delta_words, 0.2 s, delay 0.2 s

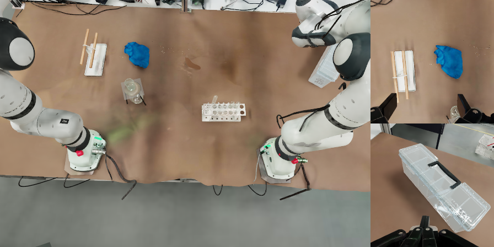R 734 864 763, 66 75 4, 26 -18 -95, 0. L -399 637 823, 2 100 3, 100 -2 -8, 88. Camera 1080, 2 95 32, 100 -2 0

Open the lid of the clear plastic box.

R right 21 down 58 near 8 tipaway 6 cw 13 tipright 8
